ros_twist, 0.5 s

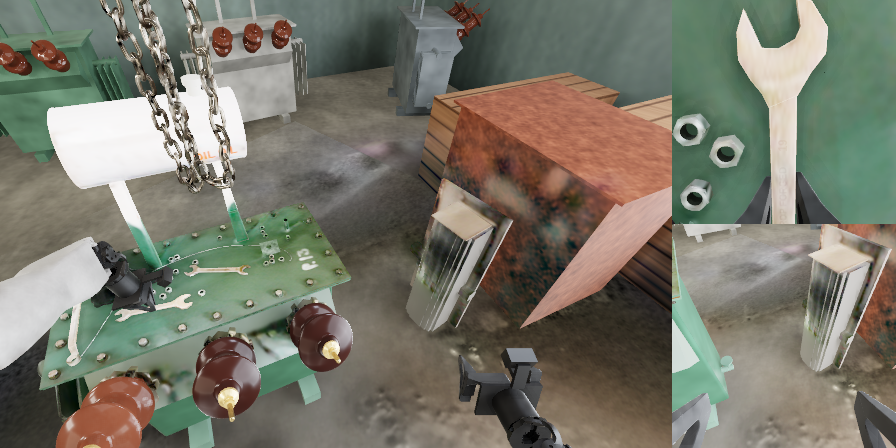R 440 -235 140, 92 2 -39, 1 -100 -2, 89. L 638 539 15, 5 -20 -98, -97 -26 0, 15. Base. Camera 158 59 775, 72 -1 -69, 0 -100 1

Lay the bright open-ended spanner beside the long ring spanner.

right_twist: {linear: {x: 0.000, y: 0.000, z: 0.000}, angular: {x: 0.00, y: 0.00, z: 0.00}}
right_gripper: {position: 0.089}
left_twist: {linear: {x: 0.004, y: 0.000, z: 0.012}, angular: {x: 0.00, y: 0.01, z: 0.00}}
left_gripper: {position: 0.000}
cmd_vel: {linear: {x: 0.000, y: 0.000}, angular: {z: 0.000}}
